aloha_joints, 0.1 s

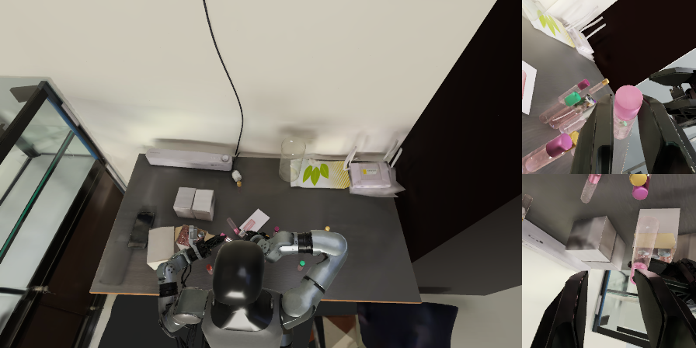R joints -105 -57 71 -40 -62 -41 47, 234 29 193, 48 51 -72, -85 48 -22, 31. L joints -5 29 26 -17 -76 63 -40, 244 106 161, 54 -83 11, -54 -25 81, 17. Camera -114 -42 1103, 56 3 -83, 7 -100 1
[-0.094, 0.508, 0.452, -0.299, -1.333, 1.091, -0.697, 0.20, -1.836, -0.998, 1.232, -0.698, -1.074, -0.718, 0.824, 0.38]

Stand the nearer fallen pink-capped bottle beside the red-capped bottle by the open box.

[-0.022, 0.555, 0.533, -0.405, -1.350, 1.104, -0.647, 0.02, -1.836, -1.017, 1.226, -0.705, -1.074, -0.724, 0.805, 0.39]
